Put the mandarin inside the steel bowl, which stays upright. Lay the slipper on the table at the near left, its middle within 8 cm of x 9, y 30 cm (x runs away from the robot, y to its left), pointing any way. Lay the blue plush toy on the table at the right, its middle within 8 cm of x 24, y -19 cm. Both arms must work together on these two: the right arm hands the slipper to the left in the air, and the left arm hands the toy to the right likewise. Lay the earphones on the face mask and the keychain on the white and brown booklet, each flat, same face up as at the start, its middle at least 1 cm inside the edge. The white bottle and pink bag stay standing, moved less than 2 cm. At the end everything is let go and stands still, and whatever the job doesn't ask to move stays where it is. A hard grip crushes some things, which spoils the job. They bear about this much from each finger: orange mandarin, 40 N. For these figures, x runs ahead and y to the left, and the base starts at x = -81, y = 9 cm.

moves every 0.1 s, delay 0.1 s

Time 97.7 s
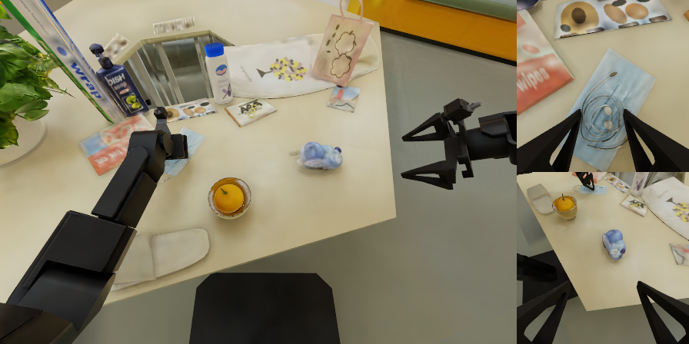C560 R580593316433570525535500594099e645534241 L437633351495586551600501509076e416594252

hold
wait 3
L500496500
L500492500
L500477499
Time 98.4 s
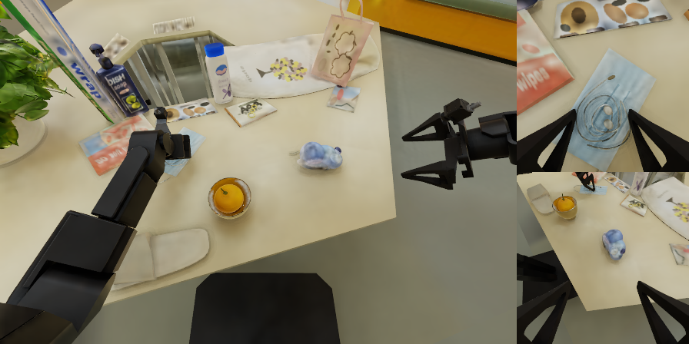C560 R580593316433570525535500594099e645534241 L437634350495586550600501509078e415594252

L500462499
L499446498505501500500
L494439495507501501500
L491442483509502502506
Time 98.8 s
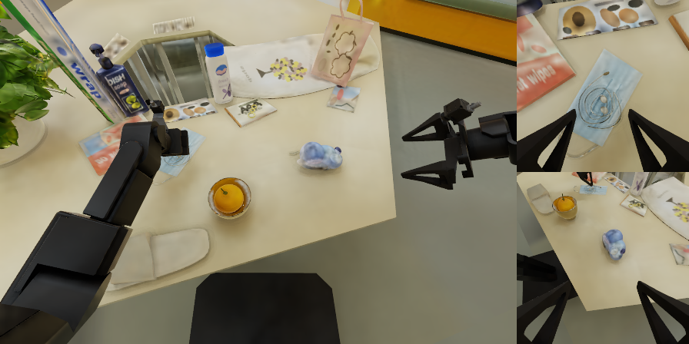C560 R580593316433570525535500594099e645534241 L438621347497587549600499508078e412593250

L491451472510502502506
L489462454510503502509
L488468444511504501507e469487441
L487467440512504501510e467481434
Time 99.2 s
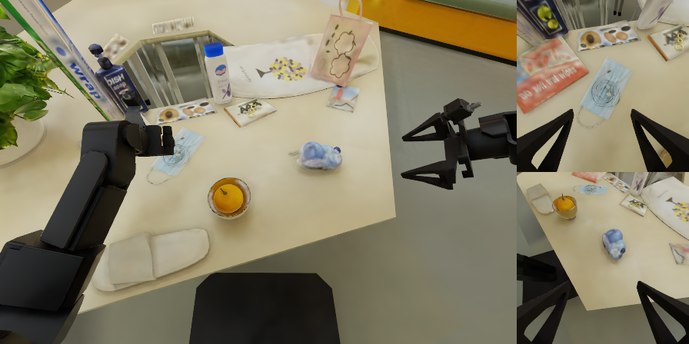C560 R580593315433570525535500594099e645534241 L435608335498582558600498506087e405591240

L486466440512505503508
L492469450510504501508
L494475458508503501505
L498480477506503501500
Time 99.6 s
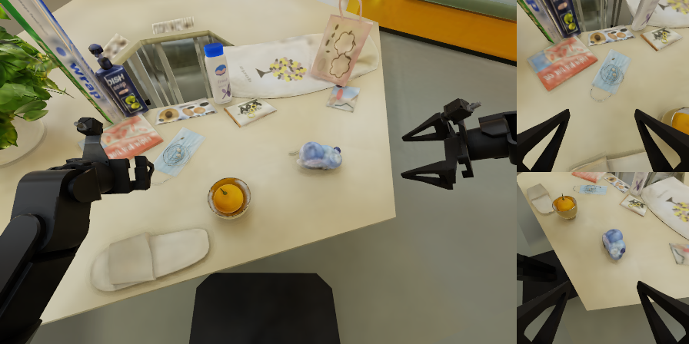C560 R580593316433570525535500594099e645534241 L429600312500573568600498502098e395584215

L498484488504502502500
L500490496
L501491498
L501493498
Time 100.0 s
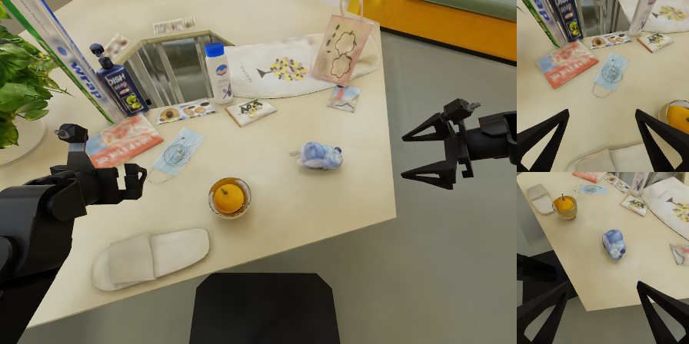C560 R580593316433570525535500594099e645534241 L428597310500571570600499501099e394581209

L501493499
L501493499
L501493499
L500495499
L500497499
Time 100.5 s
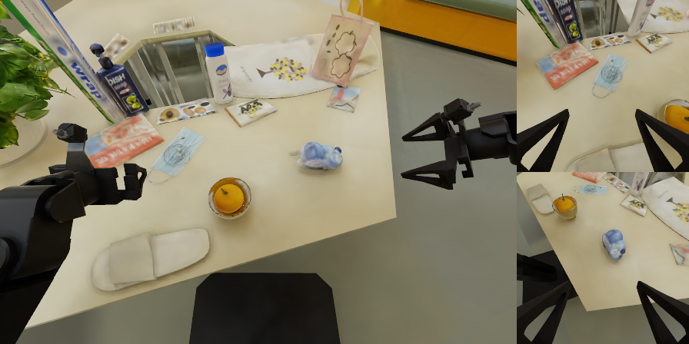C560 R580593316433570525535500594099e645534241 L428596309500571571600500500099e394581209

L500498500
hold
hold
hold
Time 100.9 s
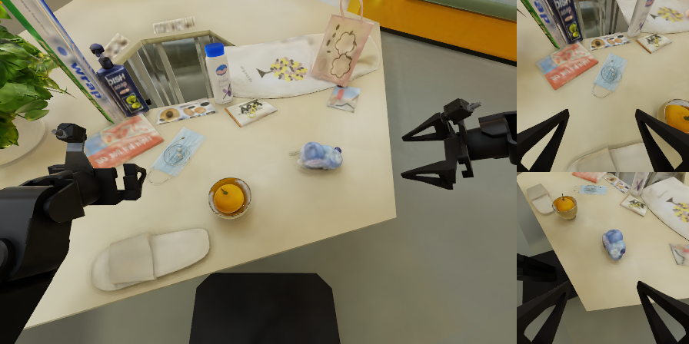C560 R580593316433570525535500594099e645534241 L428596309500570571600500500099e394581209

hold
hold
hold
hold
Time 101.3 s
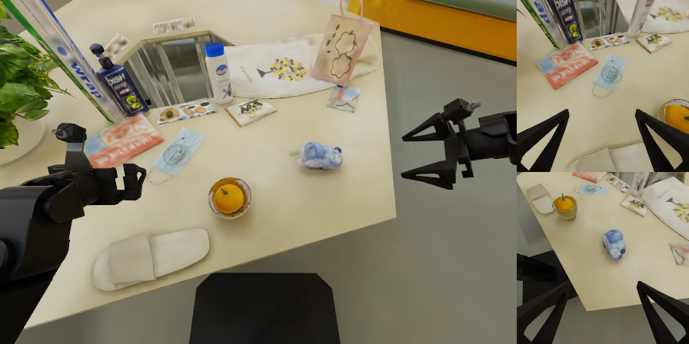C560 R580593316433570525535500594099e645534241 L428596309500570571600500500099e394581209

hold
hold
hold
hold
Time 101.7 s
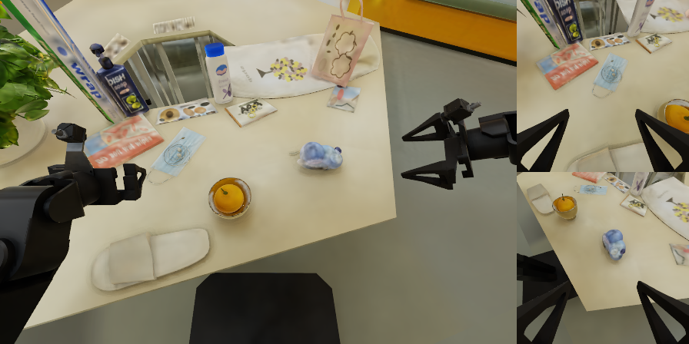C560 R580593316433570525535500594099e645534241 L428596309500570571600500500099e394581209

done
